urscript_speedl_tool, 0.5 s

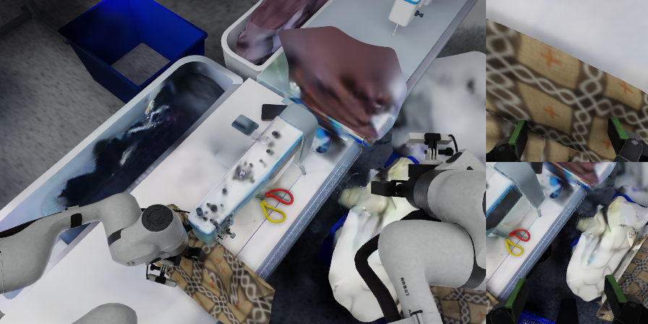R 346 753 363, -2 86 51, 100 2 0, 86. L -189 1139 306, 3 100 0, -97 3 23, 86. Camera 1161, 0 87 49, 100 0 0

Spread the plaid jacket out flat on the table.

speedl(in_tool([0.000, 0.000, 0.000, 0.00, 0.00, 0.00]), a=5) # right
rq_move(0) # right
speedl(in_tool([0.001, -0.001, 0.009, 0.00, 0.00, -0.01]), a=5) # left
rq_move(0) # left
